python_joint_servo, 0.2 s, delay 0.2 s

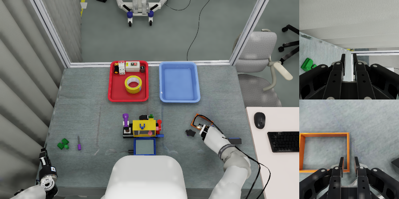R joints -54 -31 88 -53 -27 41 10, 500 -372 27, 43 -26 -86, -52 -86 0, 24. L joints 0 74 -59 -102 63 -37 55, 324 500 164, 87 43 -25, 28 0 96, 16. Camera -14 -23 1292, 49 0 -87, 1 -100 0
right.servo_j([-0.943, -0.533, 1.530, -0.916, -0.471, 0.714, 0.181])
right.gripper.move(0.024)
left.servo_j([-0.004, 1.285, -1.031, -1.774, 1.094, -0.654, 0.967])
left.gripper.move(0.016)

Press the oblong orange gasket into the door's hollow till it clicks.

right.servo_j([-0.942, -0.512, 1.538, -0.880, -0.466, 0.698, 0.197])
right.gripper.move(0.000)
left.gripper.move(0.015)
